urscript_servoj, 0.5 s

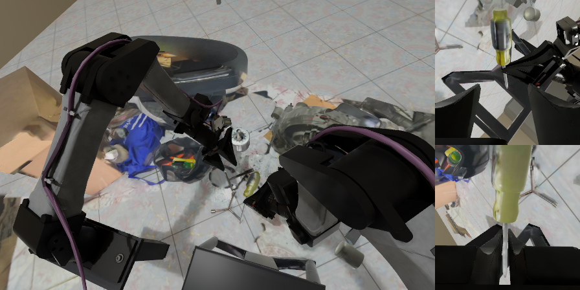R joints 46 160 52 61 -12 70, 224 24 178, 30 63 -72, -21 -69 -69, 6. L joints -11 154 77 -11 49 -17, 313 111 233, -12 -75 -65, 13 -66 74, 64. Camera 83 -15 821, 43 27 -86, 29 -94 -15
servoj([0.8097, 2.7966, 0.9034, 1.0645, -0.2159, 1.2300]) # right
rq_move(236) # right
servoj([-0.1957, 2.6828, 1.3479, -0.1896, 0.8616, -0.2916]) # left
rq_move(69) # left

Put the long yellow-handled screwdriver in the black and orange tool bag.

servoj([0.8308, 2.7471, 0.9039, 1.0804, -0.2221, 1.2400]) # right
rq_move(255) # right
servoj([-0.2202, 2.7088, 1.3382, -0.1617, 0.8850, -0.3424]) # left
